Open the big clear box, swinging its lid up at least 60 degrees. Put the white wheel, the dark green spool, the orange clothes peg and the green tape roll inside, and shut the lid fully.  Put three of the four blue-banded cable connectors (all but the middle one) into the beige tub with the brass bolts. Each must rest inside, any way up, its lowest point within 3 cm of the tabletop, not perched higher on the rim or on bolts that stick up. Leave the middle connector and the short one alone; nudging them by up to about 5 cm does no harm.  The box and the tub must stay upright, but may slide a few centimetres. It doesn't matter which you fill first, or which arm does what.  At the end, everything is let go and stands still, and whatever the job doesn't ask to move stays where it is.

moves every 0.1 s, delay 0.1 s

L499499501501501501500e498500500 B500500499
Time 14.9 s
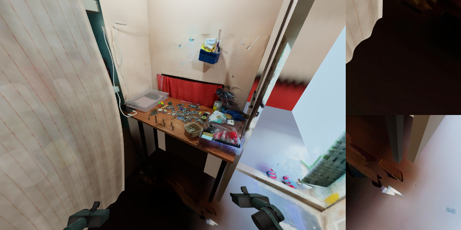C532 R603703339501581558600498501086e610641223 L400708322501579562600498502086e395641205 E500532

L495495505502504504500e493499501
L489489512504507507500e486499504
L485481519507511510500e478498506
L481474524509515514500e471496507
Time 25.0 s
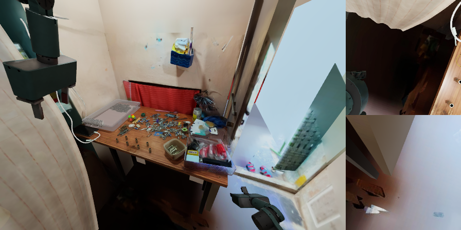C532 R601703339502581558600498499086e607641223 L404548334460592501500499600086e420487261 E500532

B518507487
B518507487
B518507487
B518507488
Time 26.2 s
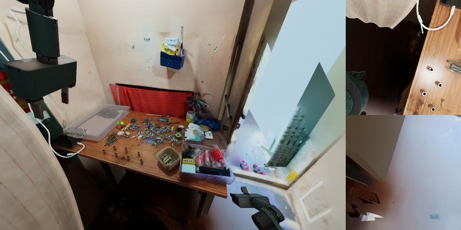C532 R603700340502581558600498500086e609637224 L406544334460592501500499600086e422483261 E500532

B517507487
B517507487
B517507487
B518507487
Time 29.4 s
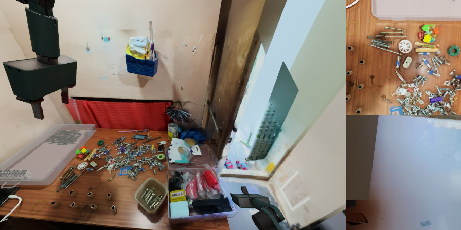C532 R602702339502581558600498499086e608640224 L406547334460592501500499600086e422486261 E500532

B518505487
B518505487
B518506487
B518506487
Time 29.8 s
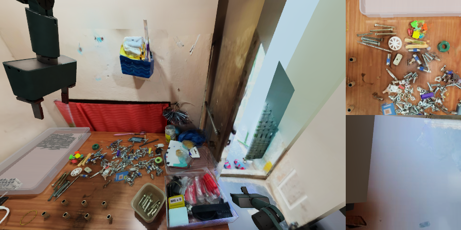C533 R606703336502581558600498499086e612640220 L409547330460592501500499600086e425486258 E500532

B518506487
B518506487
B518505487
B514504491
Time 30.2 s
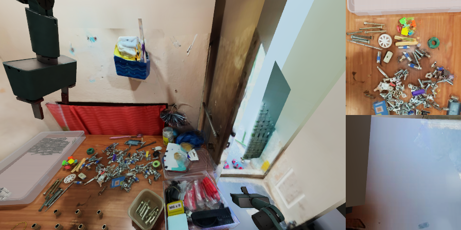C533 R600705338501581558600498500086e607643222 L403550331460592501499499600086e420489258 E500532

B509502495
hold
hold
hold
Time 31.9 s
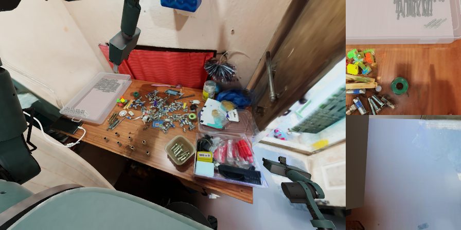C554 R628695296521581555594498466086e595633185 L430578383438575524532496595086e447500299 E520555

L482580529504509515500e526556523
L488564519502509511500e519547515
L494539509500506507500e512529508
L498515502500502503500e505512503
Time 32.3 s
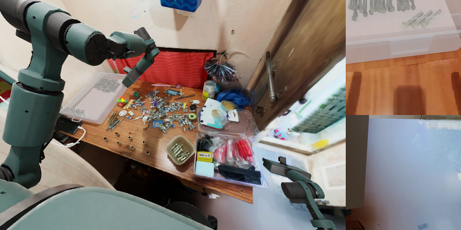C554 R628695296521581555594498466086e595633185 L424605391430562534543499590086e455518307 E520555

L500504500
hold
hold
hold
L499506501500500499460
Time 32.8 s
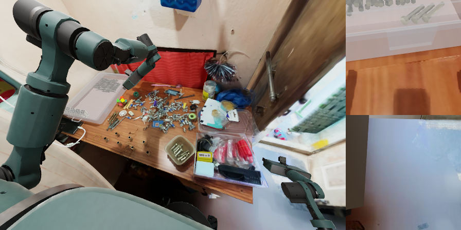C554 R628695296521581555594498466086e595633185 L424605391429562534543499590086e456521308 E520555

L498512502500500499460
L498514502500500500460
L498514502499500500460
L498514502499500500460
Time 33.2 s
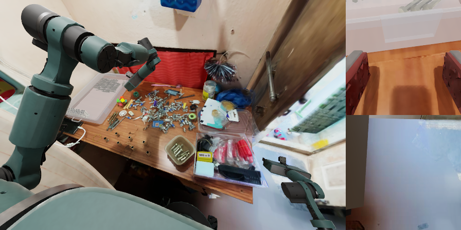C554 R628695296521581555594498466086e595633185 L423610392430562534543499590024e456523309 E520555

L499509501500500500476
L496506502500500500494
L492506503
L490504503
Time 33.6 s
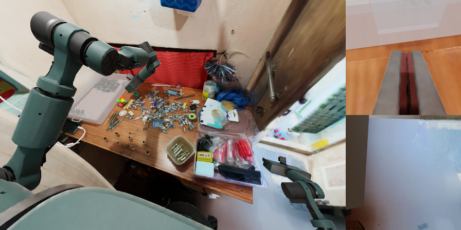C554 R628695296521581555594498466086e595633185 L422613393430562534543499590000e456525311 E520555

L490501503
L494493502
L498486500
L499478500
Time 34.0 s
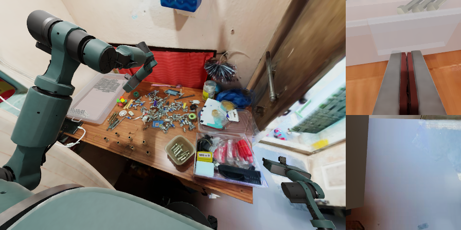C554 R628695296521581555594498466086e595633185 L419611394430563535544499590000e454523311 E520555

L499474501
L493469503
L488466504
L486459505
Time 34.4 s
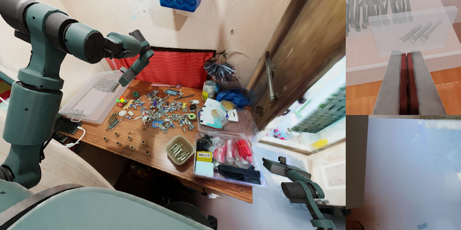C554 R628695296521581555594498466086e595633185 L417599395430563535544499590000e451515309 E520555

L485455505
L481453505
L479453506
L475455508
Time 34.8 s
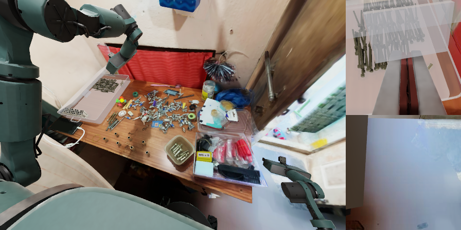C554 R628695296521581555594498466086e595633185 L409580397430563534544500590000e445505307 E520555

L472457508
L469461509501500500540
L467465509501500500540
L467470509500500500537
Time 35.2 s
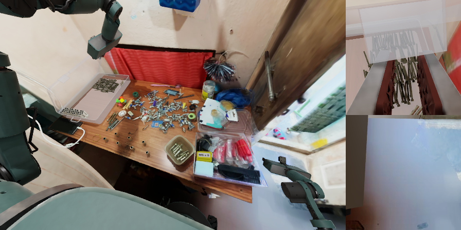C554 R628695296521581555594498466086e595633185 L397563401430562535544499590030e436497306 E520555

L467472509500500499519
L470476508
L472478508
L485488505
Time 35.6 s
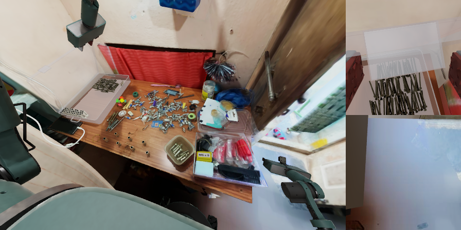C554 R628695296521581555594498466086e595633185 L384553405431563535544499590049e428493307 E520555

L496496501
hold
hold
L507518497496502496500e497501503
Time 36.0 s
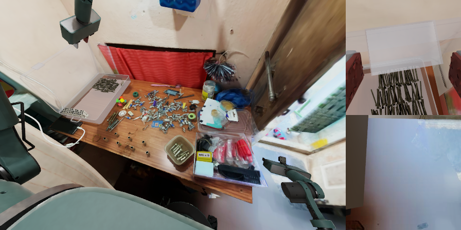C554 R628695296521581555594498466086e595633185 L382552405431563535544498590049e424493308 E520555

L531561487485507484500e486502507
L563600469474513471500e474503512
L589609450470517462500e466504513
L600588439472517460500e463505512
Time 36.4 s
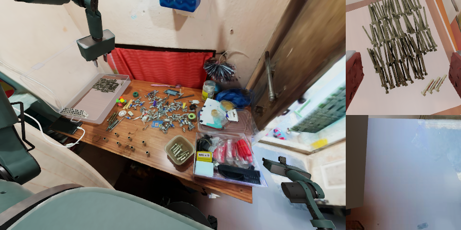C554 R628695296521581555594498466086e595633185 L402581395458588523558507581049e419494311 E520555

L591556442478514465500e467506510
L559526461487509477500e479504505
L522508484495503491500e491501501
L504501497
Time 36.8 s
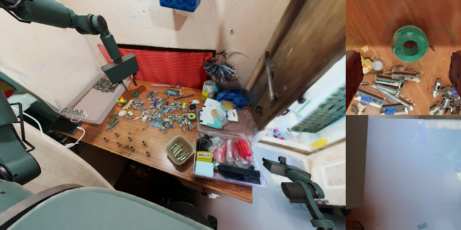C554 R628695296521581555594498466086e595633185 L433602375501600500573499568049e408496315 E520555

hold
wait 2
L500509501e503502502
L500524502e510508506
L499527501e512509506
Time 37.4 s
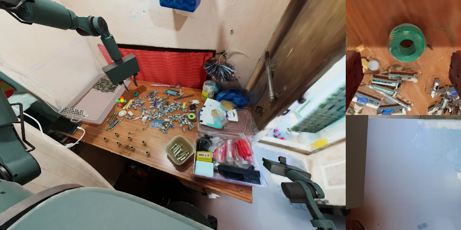C554 R628695296521581555594498466086e595633185 L433606376501600501573499568049e409497315 E520555

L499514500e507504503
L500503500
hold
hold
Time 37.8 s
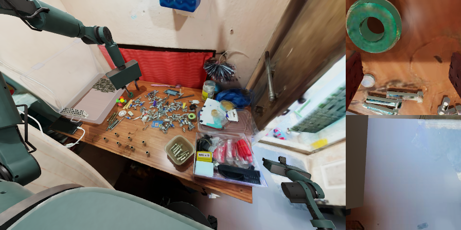C554 R628695296521581555594498466086e595633185 L433610376501600500573500568049e411499317 E520555

hold
L497500500500499500500
L494499501501498500500
L494499501
L494499500500498499500
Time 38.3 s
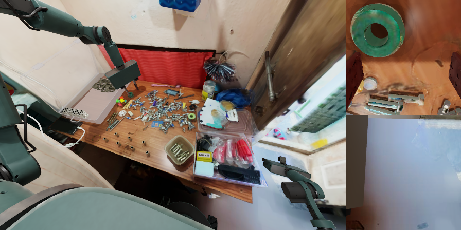C554 R628695296521581555594498466086e595633185 L432609376501600501572499569049e410498316 E520555

L495499500
L496499501
L496500501500499500500
L496500500
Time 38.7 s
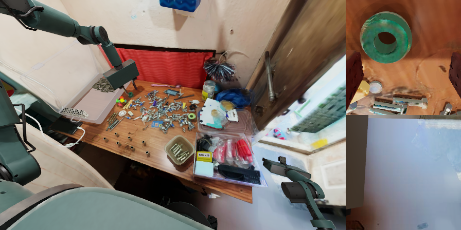C554 R628695296521581555594498466086e595633185 L430609376502600501571498571049e409498316 E520555

L497499500500499500500
L497499500
L497500500500499500500
L497500500500498500500
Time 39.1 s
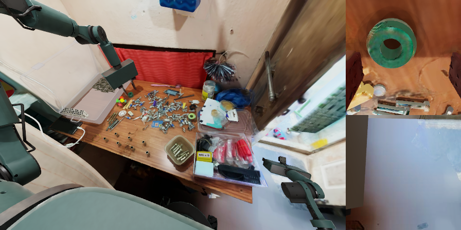C554 R628695296521581555594498466086e595633185 L429609376502600501570498572049e408498316 E520555

L497500500500497500500
L497501501500497500500
L497501500500497500500
L498501500
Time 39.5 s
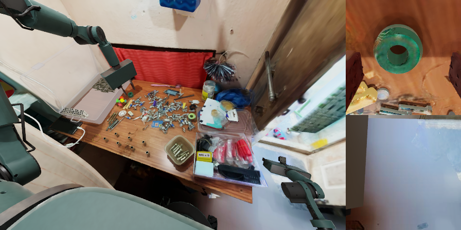C554 R628695296521581555594498466086e595633185 L427609376501600501567499574049e408498316 E520555

L498501500500497500500
L497501500500497500500
L497501500500497500500
hold
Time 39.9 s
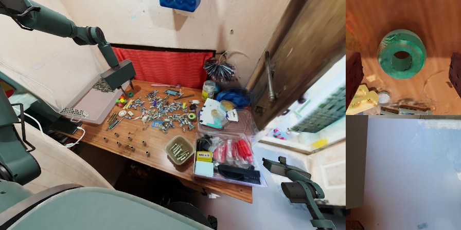C554 R628695296521581555594498466086e595633185 L426609377501600501564498577049e408498316 E520555

hold
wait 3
L499506500
L498511499
L498510499
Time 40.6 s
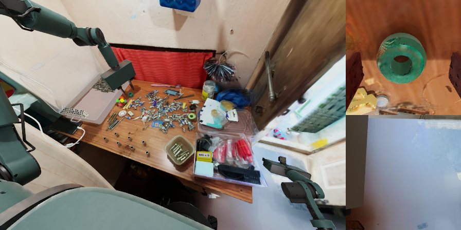C554 R628695296521581555594498466086e595633185 L426611377501600502563498577049e408498316 E520555

L499507500
L500504500499499501460
L500502500499499501460
L500501500500500500466
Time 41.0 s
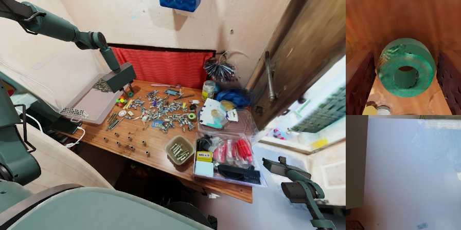C554 R628695296521581555594498466086e595633185 L426613376501600500563499578033e408499318 E520555

L499500499500500500468
L500500500500500500468
L500501500500500500468
L500495500
L500490499
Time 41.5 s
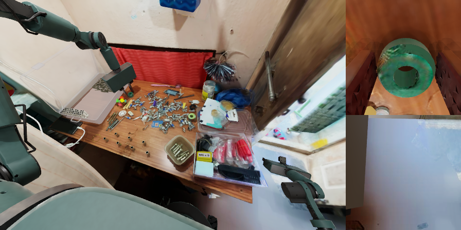C554 R628695296521581555594498466086e595633185 L426613376501600500563499578033e408498317 E520555

L500471500
L500454500
L486456501
L472464500
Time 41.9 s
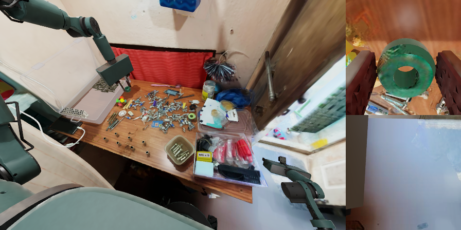C554 R628695296521581555594498466086e595633185 L424598376501600500563499578033e407494313 E520555

L481481500
L495494501
hold
hold
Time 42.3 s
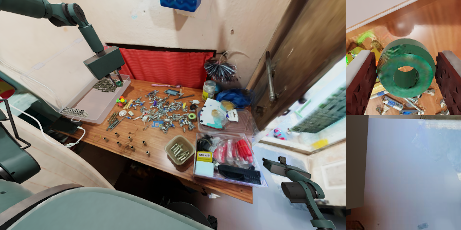C554 R628695296521581555594498466086e595633185 L418593376500600501563499578033e403491310 E520555

hold
L500501500500499500490e499500500
L498502500500495500490e500500500
L495503499500489500490e501500500
L492504500499483500490e501500501
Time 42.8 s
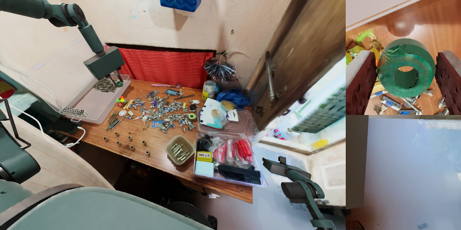C554 R628695296521581555594498466086e595633185 L417594376501600501556499583033e403491310 E520555

L491505500499479500490e502501501
L489506500500475500490e502500501
L487506499500472500490e502500500
L486506499499470500490e503501501
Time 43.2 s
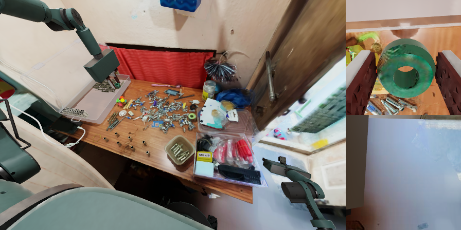C554 R628695296521581555594498466086e595633185 L413596376501600500522500598033e404491311 E520555

L486506500499469500490e503501502
L485506500500467501490e503501501
L484505500500467501490e503500501
L484505500500468500490e503500501
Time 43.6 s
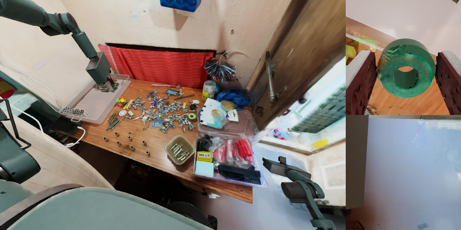C554 R628695296521581555594498466086e595633185 L406598376501600499473501596033e405491311 E520555

L484505500501469500490e502500501
L485504499501471501490e502500501
L487503499500474501490e502501501
L488502500500478500490e502501502
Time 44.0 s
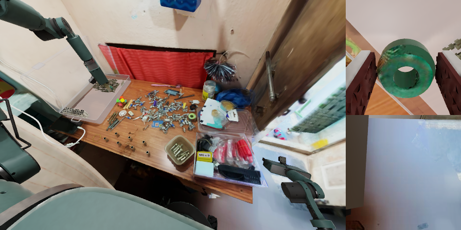C554 R628695296521581555594498466086e595633185 L400600375500600500434500575033e406491312 E520555

L490502500501482500490e501501501
L493502500501486500490e501500500
L496501500500492500490e501501501
L498500500500497500490e500501501
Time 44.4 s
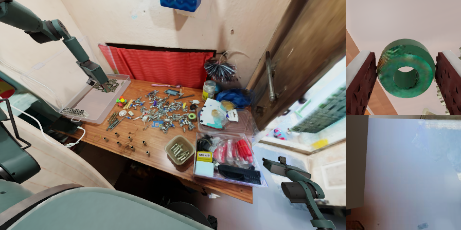C554 R628695296521581555594498466086e595633185 L397601375501600501420500560033e407492312 E520555

hold
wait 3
L501506501
L501512501
L500515500
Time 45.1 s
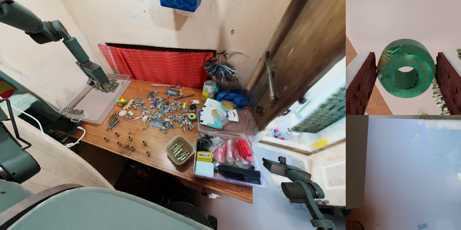C554 R628695296521581555594498466086e595633185 L396603376500600501420499560033e407493313 E520555

L500515500
L501515500499500501490
L501514501
L500514501
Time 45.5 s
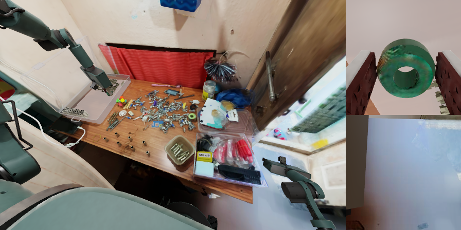C554 R628695296521581555594498466086e595633185 L397609376500600500420500559033e407495315 E520555

L500511500
L500508499
L500504500500500500514
L500501500500500500512
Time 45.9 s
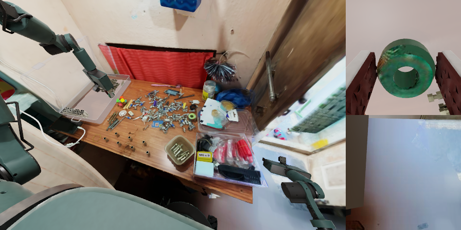C554 R628695296521581555594498466086e595633185 L397612376499600500419499559036e407497317 E520555

L500500500500500500508
hold
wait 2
L500488500
L500476500
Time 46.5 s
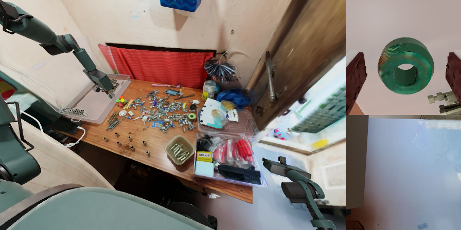C554 R628695296521581555594498466086e595633185 L397611375500600500419500559045e407496316 E520555

L500474501
L500477501
L507476490
L515473481
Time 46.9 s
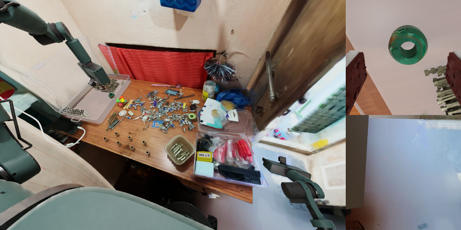C554 R628695296521581555594498466086e595633185 L398601375500600500419500559045e408492312 E520555

L510483488
L502495497
hold
hold
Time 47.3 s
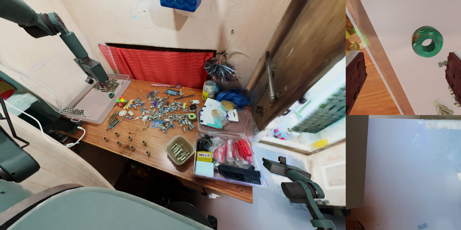C554 R628695296521581555594498466086e595633185 L401596371500600500420500559045e411487307 E520555

hold
L504500498500498500500e502499498
L513502491500494499500e506495493
L524503482500488499500e510491487
L531504474501484499500e514488481
L533506469501482500500e516487478
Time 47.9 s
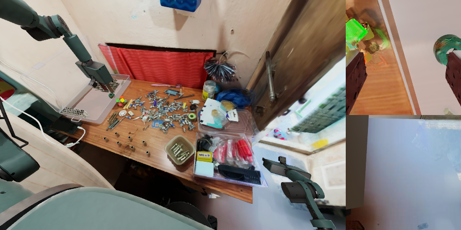C554 R628695296521581555594498466086e595633185 L409597364501600500411501545045e414485302 E520555

L530506467500481500500e516488478
L525506467500483501500e515490479
L519505473500486501500e512492483
L511503483500492500500e507496489
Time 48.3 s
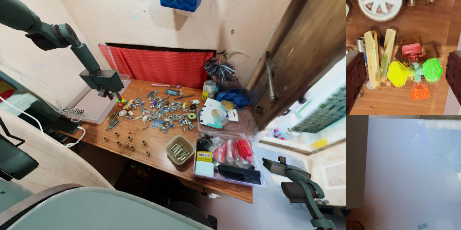C554 R628695296521581555594498466086e595633185 L420600350500600500402500520045e419480295 E520555

L504501494e503498496
hold
hold
hold
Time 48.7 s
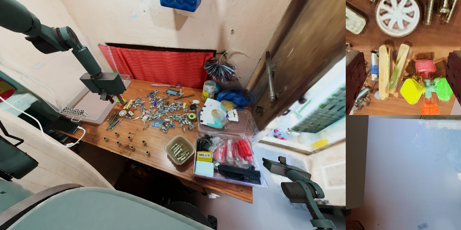C554 R628695296521581555594498466086e595633185 L421600348500600500402500518045e420480294 E520555

hold
L501513500e497504508
L504535499e489512522
L506538497e487514525
L504519498e493508514
L501505499
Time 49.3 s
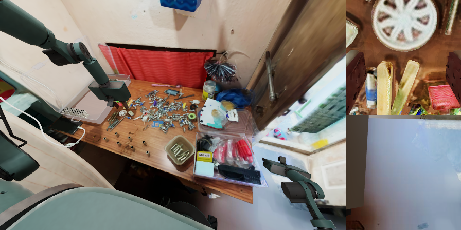C554 R628695296521581555594498466086e595633185 L423612348500600500401500517045e417483299 E520555

hold
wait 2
L500501501
L501502501
L501503500
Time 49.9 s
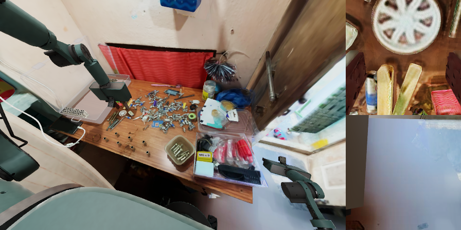C554 R628695296521581555594498466086e595633185 L423612348500600500402500517045e417484300 E520555

L500503500
L500503500
L500503500
L500503500
